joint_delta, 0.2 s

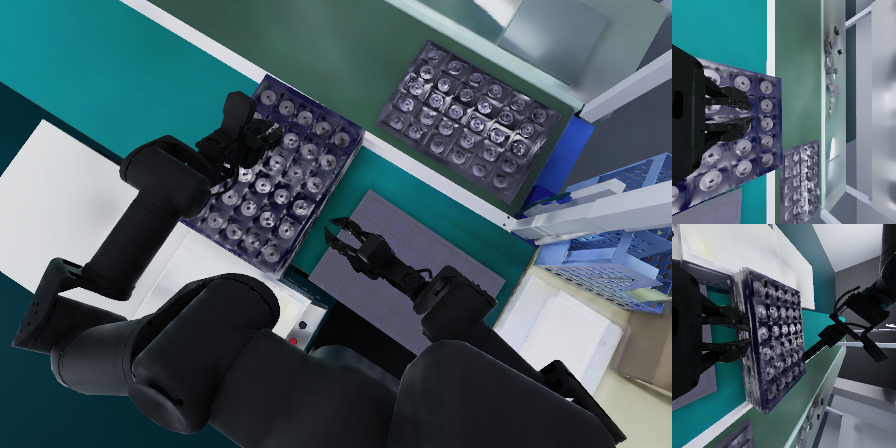R joints -23 -23 77 -111 -21 35 5, 213 217 156, 11 83 -54, 99 -13 -1, 15. L joints 41 37 30 -123 45 45 -2, 340 455 161, 67 -1 -74, -1 -100 0, 14. Camera 139 158 1024, 10 6 -99, 53 -85 0

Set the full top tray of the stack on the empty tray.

R485538519531510495517499 L533489521510489474478499
